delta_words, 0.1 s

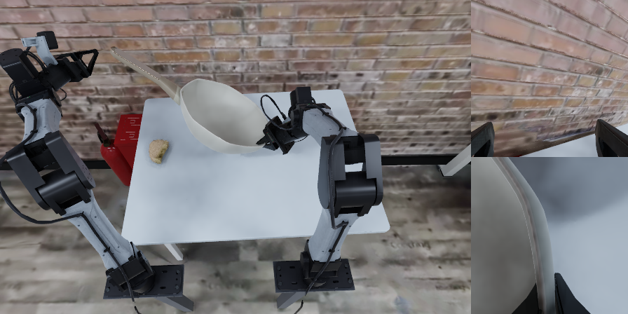R 65 723 519, -65 73 21, 56 64 -53, 7. L -439 503 676, 43 6 90, 85 -36 -38, 78. Camera 829, -2 84 54, 100 2 0

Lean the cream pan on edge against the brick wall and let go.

R left 40 up 8 away 13 tipnear 3 ccw 3 tipleft 9 close 7 L right 3 up 35 near 10 tipaway 3 cw 6 tipright 6 close 1
